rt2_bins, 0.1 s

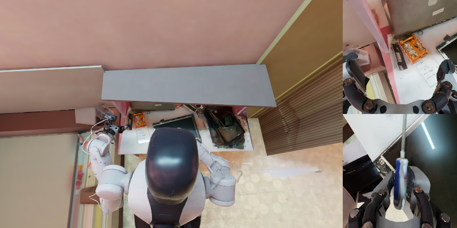R 269 48 70, 3 40 -92, 91 -40 -14, 21. L 362 343 240, 81 -22 -55, -27 -96 -2, 120. Camera 50 -12 1342, 33 2 -95, 5 -100 0

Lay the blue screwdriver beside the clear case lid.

0 122 148 128 128 127 143 255 128 128 128 128 128 128 0
